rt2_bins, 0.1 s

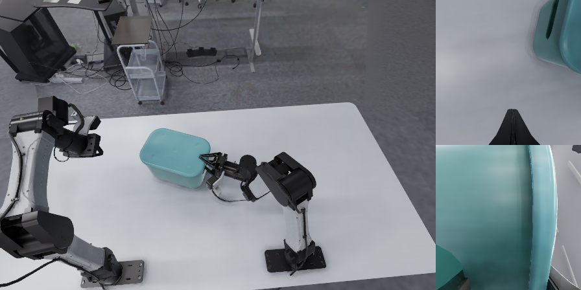R 348 -12 135, 41 91 3, -1 -3 100, 43. L 337 324 255, 29 -20 -94, -12 -98 17, 0. Camera -93 -49 889, 56 -3 -83, -7 -100 -1

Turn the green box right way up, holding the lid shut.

0 128 128 128 129 126 128 72 128 128 128 128 128 128 255
